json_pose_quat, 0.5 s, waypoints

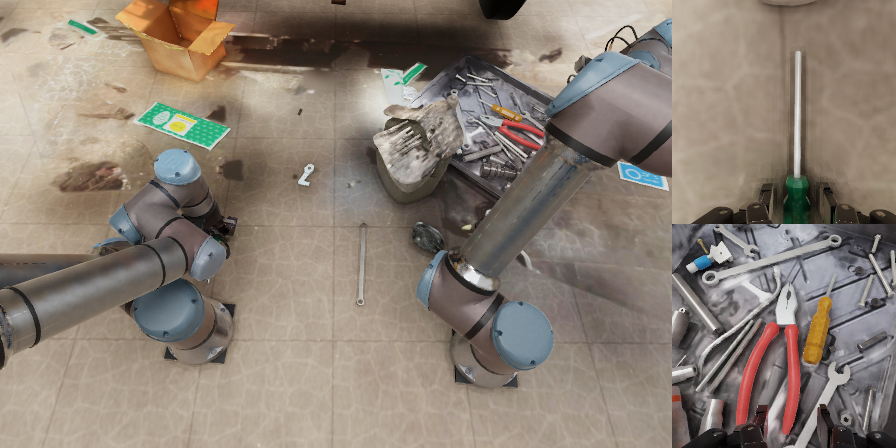R 659 -566 95, 9 34 -94, 96 -28 -1, 43. L 240 340 16, 0 0 -100, 0 100 0, 41. Camera -172 10 935, 46 2 -89, 7 -100 1
{"right": {"position": [0.659, -0.566, 0.095], "rotation": [0.109, -0.789, -0.589, -0.141], "gripper": 0.043}, "left": {"position": [0.240, 0.340, 0.016], "rotation": [0.000, -0.001, -1.000, 0.000], "gripper": 0.041}}

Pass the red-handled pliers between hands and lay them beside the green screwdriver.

{"right": {"position": [0.675, -0.522, 0.044], "rotation": [0.107, -0.786, -0.592, -0.140], "gripper": 0.031}, "left": {"position": [0.241, 0.340, 0.061], "rotation": [0.001, 0.000, -1.000, 0.001]}}
